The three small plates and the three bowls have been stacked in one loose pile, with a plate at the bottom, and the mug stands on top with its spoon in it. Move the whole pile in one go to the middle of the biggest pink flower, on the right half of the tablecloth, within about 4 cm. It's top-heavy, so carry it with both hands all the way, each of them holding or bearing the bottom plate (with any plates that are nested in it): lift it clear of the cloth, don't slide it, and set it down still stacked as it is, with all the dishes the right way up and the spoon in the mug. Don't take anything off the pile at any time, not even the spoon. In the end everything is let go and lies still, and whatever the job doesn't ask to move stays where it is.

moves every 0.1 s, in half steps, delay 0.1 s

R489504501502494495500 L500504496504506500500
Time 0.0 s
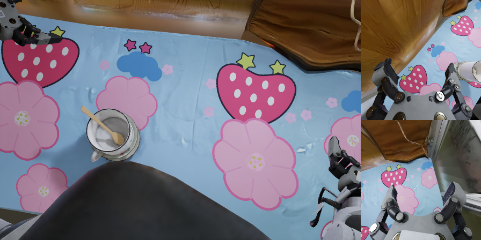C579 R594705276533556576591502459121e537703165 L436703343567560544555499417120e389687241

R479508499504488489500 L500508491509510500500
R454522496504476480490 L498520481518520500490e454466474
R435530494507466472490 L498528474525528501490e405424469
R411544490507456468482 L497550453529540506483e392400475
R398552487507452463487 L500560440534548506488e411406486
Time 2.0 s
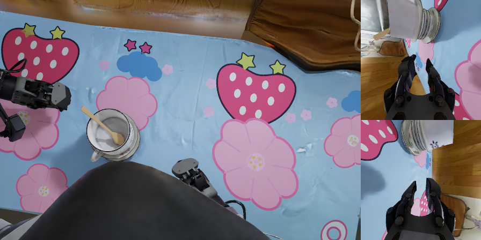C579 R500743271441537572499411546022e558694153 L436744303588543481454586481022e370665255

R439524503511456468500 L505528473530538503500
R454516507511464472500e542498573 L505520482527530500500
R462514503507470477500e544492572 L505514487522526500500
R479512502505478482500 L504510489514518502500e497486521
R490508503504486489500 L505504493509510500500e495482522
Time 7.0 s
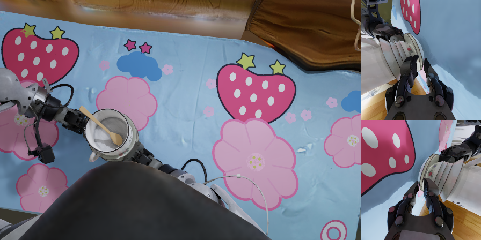C579 R471756280431551551459414531013e565694193 L452758289578552466451585519012e374665267

R503476505 L504478503
R503484505 L504486503
R503490505 L504490503
R503492505 L504494503
R503492505 L504494503
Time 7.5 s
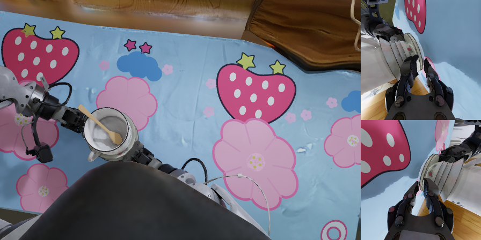C579 R471753280431551551459414530013e566693193 L452755289579552466452585520012e372661270

R500494504 L504494503
R500496504 L504496503
R499496503 L503496501
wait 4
R508496498 L510496497
R517494498 L518494496
R538490495 L539492494
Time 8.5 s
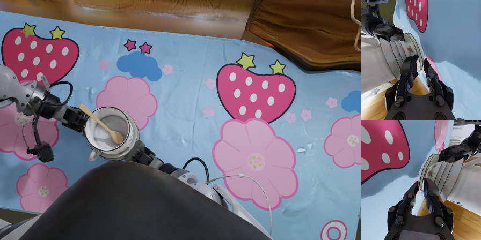C579 R473752280431551552459414530013e568692192 L453754290579552467452586520012e372661270

R555488493 L556490493
R568490494 L569490491
R572492492 L573492489
R559494493 L560494491
R559496493 L560496491e519518511
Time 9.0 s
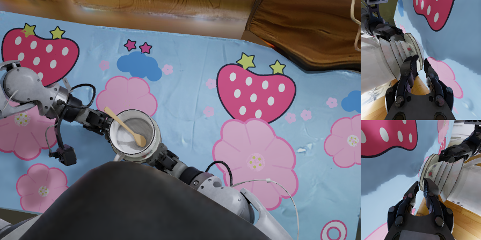C579 R488750278431551552459414530013e577687187 L469752288579552467452585520012e376666270

R566498490 L569498491e525522515
R571498490 L573498489
R572498492 L573498489
R573500491 L574498488
R573500491 L573498491
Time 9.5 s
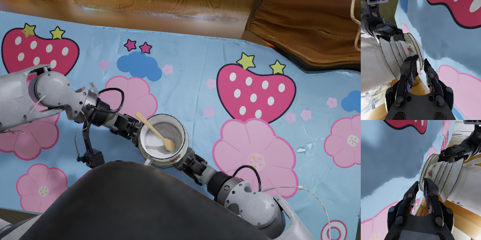C579 R505750276431551552459414530013e584681181 L486752285579552467452585520012e382673272

R573500491 L573498491e537522522
R575500490 L575500490e540518527
R573500491 L573500489
R573500491 L573500489
R573500491 L575500490
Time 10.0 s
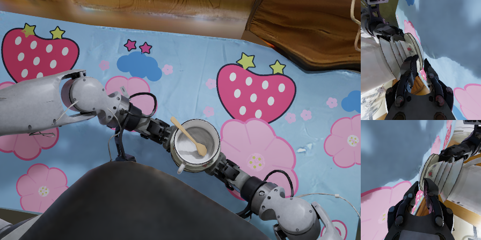C579 R521750273431550552459414530013e588676177 L502752283579552467452586520012e391679275

R573500491 L573498491e549514527
R573502489 L573500491e552510533
R573504491 L575504490
R566504490 L569504491
R566508490 L567508492
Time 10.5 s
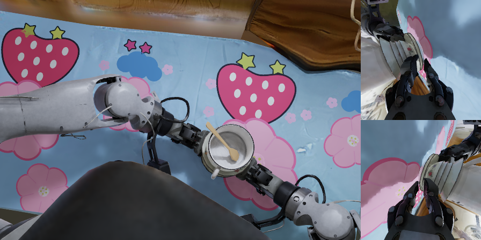C579 R541750271431551552459414530013e591672174 L521752280579552467452586520012e405684280

R566514490 L567512492e561506524
R554512492 L555512493e550498529
R542514495 L542512495
R538516495 L538514497
R533516495 L534514497
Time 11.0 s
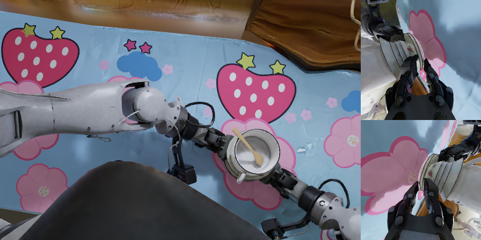C579 R554754269431550552459414530013e592671175 L534756278579551466452586519012e416686283

R521510497 L521508498e524494517
R513512498 L515510499e520490519
R511514499 L512514501
R511514499 L512514501
R507512496 L509510500
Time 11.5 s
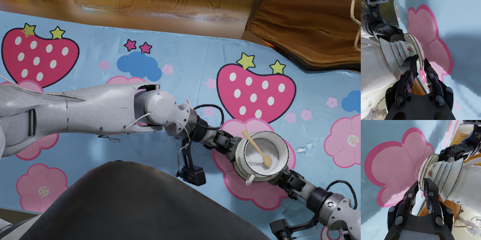C579 R558756268431551552459414530013e591672176 L538758278579551467453586519012e422686284

R504512498 L504510500
R501514497 L502512499e510492511
R498514496 L500514500e511492513
R499510498 L500510500
R499510498 L500508500
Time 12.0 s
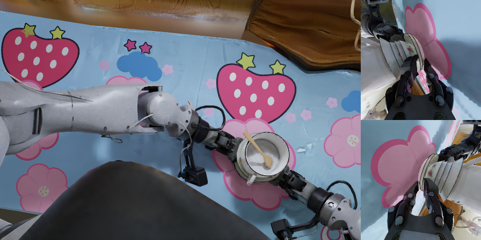C579 R558758268431550552459414530013e590673178 L539761278579551467453586519012e424685285

R498510496 L500508500
R498508496 L500506500
R498506496
R498504496
R498504496
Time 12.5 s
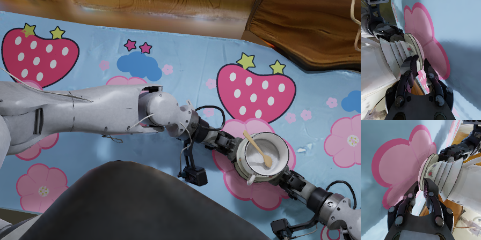C579 R558759269431550552459414529013e590674178 L539761278579551467453586520012e424685285

R498506496
R498504496
R498504496
R498504496
R499504498
R499504498
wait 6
R499502498500500500514 L497502499501500502514
R501502497500500500505 L497502499501500502505
R502500495498500501505 L496500500500500500505
R506498495 L494500505
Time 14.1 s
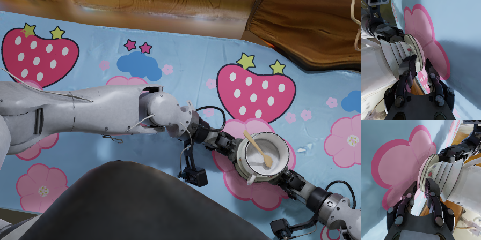C579 R558759268431550552460413530019e590674178 L539761277579551466453586520018e424685285

R514494491 L486494507
R518490487 L482490509
R527484482502500499507 L475486512501498502507
R533478482502500499507 L469482515501498502507e469480518
R537476480499500498508 L468480516500500500508e467478518
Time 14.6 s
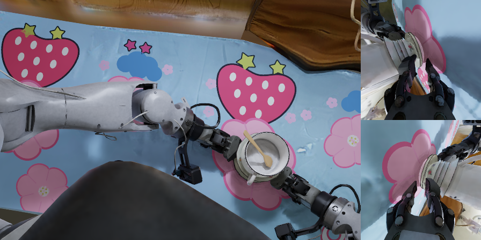C579 R561757266430550551460413530023e591672176 L535759279579552467452586520022e420684286

R535476481502500499505 L465482515500500500505
R530480483502502499505 L472484511500500500505
R524486486 L478488509
R514492491 L487492506
R509496496 L495496504
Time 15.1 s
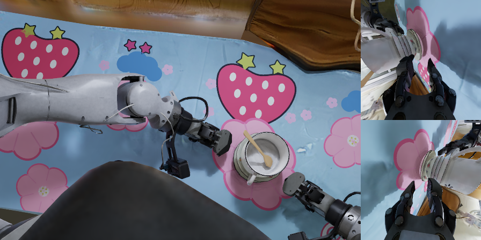C579 R567753261431550552460413530031e593669172 L528755282579552467453586520031e414680289

R504496500
R504496500
R504496500
R504498500
hold
hold
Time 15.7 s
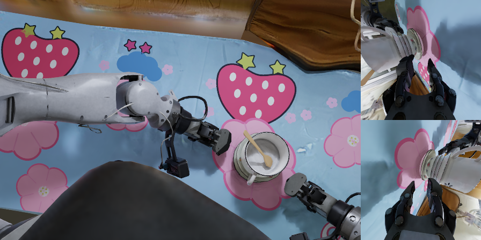C579 R567753261431550552460413530031e593669172 L528755282579552467453586520031e413680289

hold
hold
hold
hold
hold
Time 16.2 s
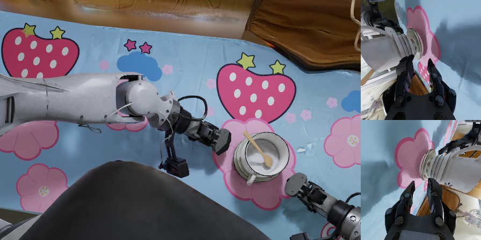C579 R567753261431550552460413530031e593669172 L528755282579552467452586520031e413680289

hold
hold
hold
hold
hold
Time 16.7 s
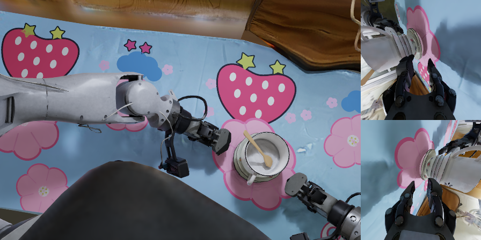C579 R567753261431550552460413530031e593669172 L528755282579552467452586520031e413680289

done
